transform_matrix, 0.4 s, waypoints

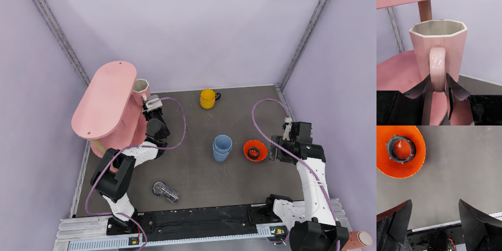R 200 -354 154, 47 -11 -88, -23 -97 0, 67. L 465 210 264, 89 39 23, 40 -91 -3, 16. Camera -138 42 972, 55 -2 -84, -7 -100 -2
right matrix: 0.850 -0.235 0.471 0.200 -0.208 -0.972 -0.110 -0.354 0.484 -0.004 -0.875 0.154; gripper: 0.067
left matrix: -0.194 0.404 0.894 0.465 -0.119 -0.914 0.387 0.210 0.974 -0.032 0.225 0.264; gripper: 0.016

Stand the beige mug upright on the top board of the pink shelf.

right matrix: 0.851 -0.235 0.470 0.200 -0.207 -0.972 -0.110 -0.354 0.483 -0.004 -0.876 0.154; gripper: 0.066
left matrix: -0.252 0.332 0.909 0.449 -0.098 -0.943 0.318 0.138 0.963 -0.009 0.270 0.348; gripper: 0.000
